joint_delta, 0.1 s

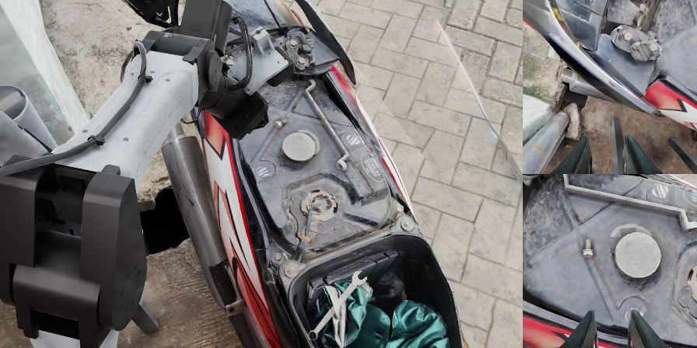R joints 55 123 106 -46 21 35, 349 181 331, 54 14 -83, 26 -97 1, 22. L joints 29 81 79 -69 3 9, 268 349 415, 31 12 -94, 34 -94 0, 21. Camera 181 -245 908, 20 48 -85, 92 -38 0

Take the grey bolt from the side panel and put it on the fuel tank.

done
